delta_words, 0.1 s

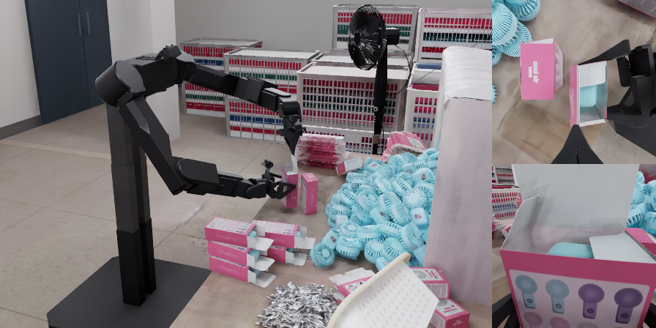R 163 756 1858, 93 1 38, 38 1 -93, 78. L 180 639 1887, 8 93 -35, -98 0 -21, 0. Camera 866, 0 34 94, 100 0 0

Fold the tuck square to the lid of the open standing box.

R right 0 close 3 L left 4 down 5 away 5 tipaway 1
